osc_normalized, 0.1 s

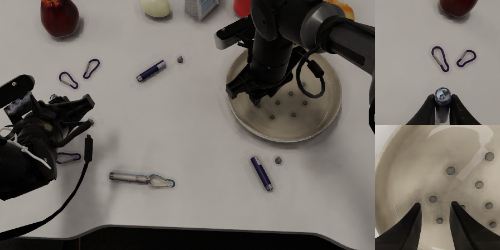R 359 -98 45, -3 -1 -100, 56 -83 0, 25. L 305 243 67, 73 11 -67, 42 -85 31, 11. Camera -9 -8 715, 41 5 -91, 7 -100 -2

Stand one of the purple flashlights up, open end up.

[0.000, 0.000, 0.000, 0.000, 0.000, 0.000, 0.51, 0.004, 0.002, -0.003, -0.085, 0.025, 0.064, 1.00]
